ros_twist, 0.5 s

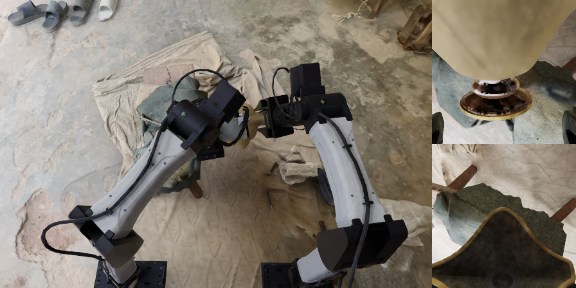R 409 -127 423, 36 46 -81, -85 -20 -49, 53. L 360 19 442, 46 1 -89, -87 -16 -46, 92. Camera 56 -10 1031, 41 1 -91, 1 -100 0

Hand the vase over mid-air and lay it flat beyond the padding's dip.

right_twist: {linear: {x: 0.000, y: 0.000, z: 0.000}, angular: {x: 0.00, y: -0.01, z: 0.00}}
right_gripper: {position: 0.032}
left_twist: {linear: {x: 0.042, y: 0.002, z: -0.071}, angular: {x: -0.03, y: -0.03, z: -0.01}}
left_gripper: {position: 0.091}
